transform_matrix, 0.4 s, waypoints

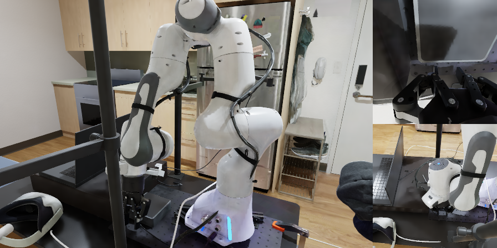R 302 131 24, -10 27 -96, -99 3 11, 44. Camera -149 623 574, 43 -85 -30, -89 -45 0
matrix: -0.062 -0.993 -0.098 0.302 -0.963 0.034 0.266 0.131 -0.261 0.111 -0.959 0.024; gripper: 0.044

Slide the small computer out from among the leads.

matrix: -0.040 -0.996 -0.074 0.296 -0.974 0.022 0.226 0.122 -0.223 0.081 -0.971 0.025
